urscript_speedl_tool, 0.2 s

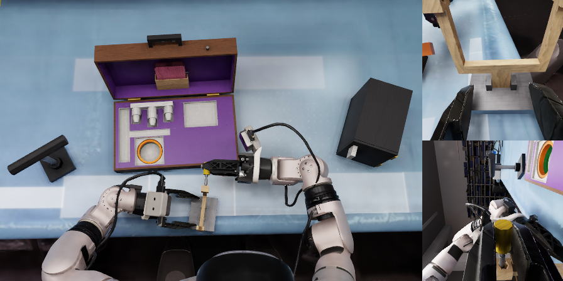R -9 832 172, -100 3 6, 3 100 4, 13. L -42 911 87, 93 36 -10, -11 0 -99, 53. Camera 940, 0 96 27, 100 0 0

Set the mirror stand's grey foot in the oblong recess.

speedl(in_tool([0.000, 0.000, 0.000, 0.00, 0.00, 0.00]), a=5) # right
rq_move(255) # right
speedl(in_tool([0.001, 0.005, 0.031, -0.08, 0.01, 0.02]), a=5) # left
rq_move(96) # left
